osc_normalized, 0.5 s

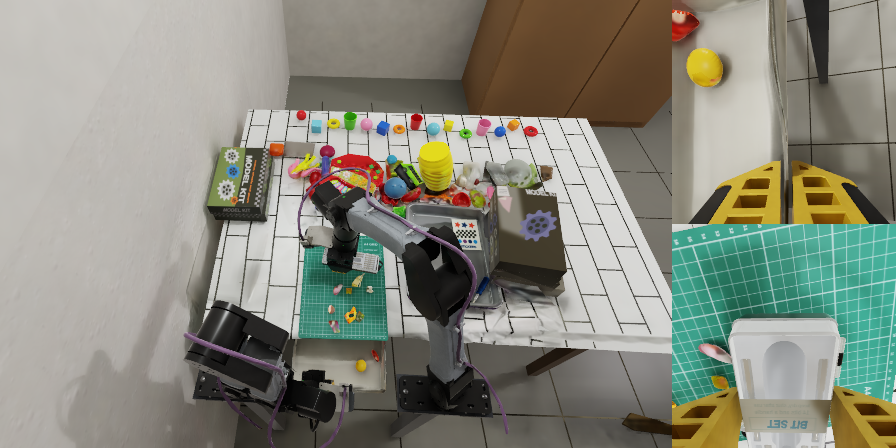R 301 19 74, 5 6 -100, 99 -12 5, 46. L 7 27 -72, 24 -51 -83, -96 -2 -26, 2. Camera -177 14 946, 55 2 -83, 6 -100 1

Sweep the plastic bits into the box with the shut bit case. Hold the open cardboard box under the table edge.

[0.436, -0.086, -0.039, 0.011, -0.001, -0.071, 1.00, 0.000, 0.000, 0.000, 0.000, 0.000, 0.000, 0.97]
